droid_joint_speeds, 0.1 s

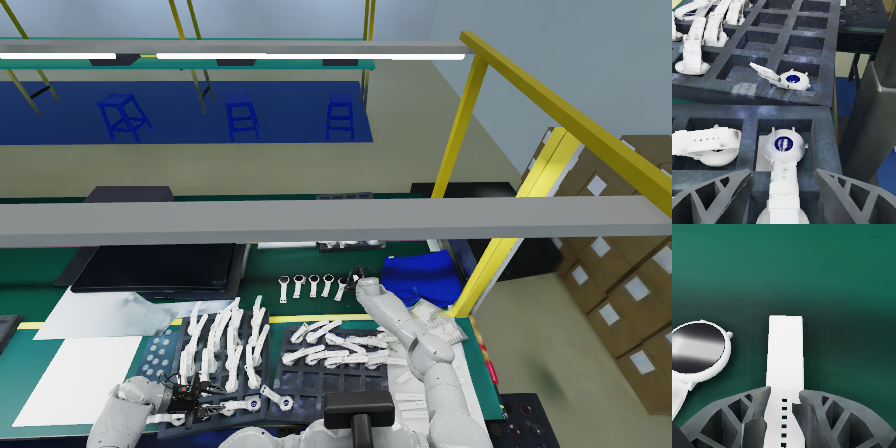R joints -32 -78 24 -46 79 33 -28, 671 -87 26, 64 7 -76, 11 -99 0, 19. L joints -4 16 34 -86 -47 -33 -79, 205 388 106, 9 -80 -60, -99 -12 0, 34. Camera -82 51 1178, 71 -3 -71, -3 -100 1

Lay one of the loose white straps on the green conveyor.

[0.00, -0.06, -0.03, 0.13, -0.04, -0.07, 0.09, 1.00, 0.00, 0.00, 0.00, 0.00, 0.00, 0.00, 0.00, 0.57]
